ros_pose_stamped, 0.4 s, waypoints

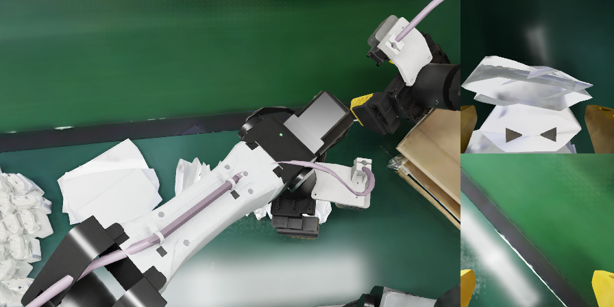R 345 -234 176, 48 45 -75, 72 -69 5, 86. L 201 -128 85, -10 -35 -93, -97 22 1, 81. Camera 59 9 804, 30 -3 -95, -9 -100 0
right_pose: {position: {x: 0.3453, y: -0.2345, z: 0.1761}, orientation: {x: -0.858, y: -0.374, z: -0.332, w: 0.115}}
right_gripper: {position: 0.0861}
left_pose: {position: {x: 0.2010, y: -0.1277, z: 0.0849}, orientation: {x: 0.613, y: -0.768, z: 0.110, w: 0.150}}
left_gripper: {position: 0.0813}

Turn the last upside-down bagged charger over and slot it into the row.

right_pose: {position: {x: 0.3449, y: -0.2346, z: 0.1757}, orientation: {x: -0.858, y: -0.376, z: -0.330, w: 0.117}}
right_gripper: {position: 0.0863}
left_pose: {position: {x: 0.2007, y: -0.1277, z: 0.0831}, orientation: {x: 0.613, y: -0.769, z: 0.108, w: 0.149}}
left_gripper: {position: 0.0629}
